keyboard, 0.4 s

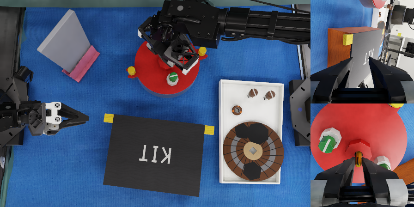R 17 672 266, 0 100 0, 74 0 -67, 9. L -188 656 106, 87 48 10, 47 -88 6, 25. Camera 792, -2 98 21, 100 2 0

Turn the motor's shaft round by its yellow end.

R> f1 s1 e2 z13
